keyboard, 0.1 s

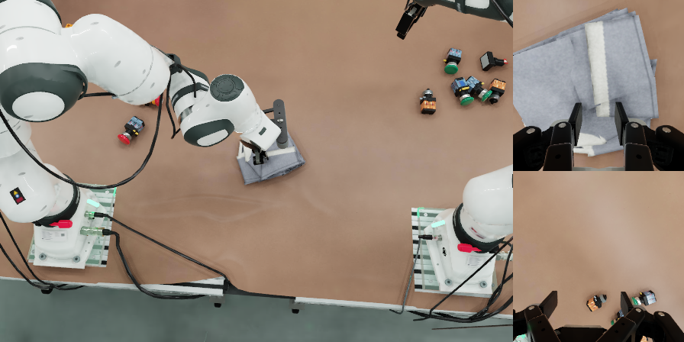R 409 963 763, 0 100 0, 63 0 78, 89. L 32 1154 488, 24 97 2, 7 0 -100, 36. Camera 1217, 1 94 35, 100 -1 0

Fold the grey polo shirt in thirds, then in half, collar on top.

L> x4
